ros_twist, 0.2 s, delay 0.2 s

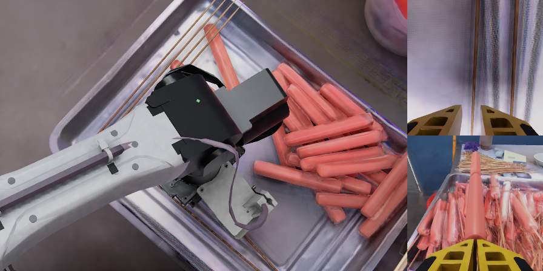R 247 -245 657, 95 -17 -27, -16 -99 4, 1. L 262 68 292, -2 -1 -100, -94 33 2, 14. Camera 146 2 1001, 23 11 -97, 43 -90 0

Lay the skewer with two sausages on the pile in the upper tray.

right_twist: {linear: {x: 0.001, y: -0.023, z: -0.003}, angular: {x: 0.04, y: 0.00, z: -0.03}}
right_gripper: {position: 0.000}
left_twist: {linear: {x: 0.000, y: 0.000, z: -0.009}, angular: {x: 0.00, y: 0.00, z: 0.00}}
left_gripper: {position: 0.013}
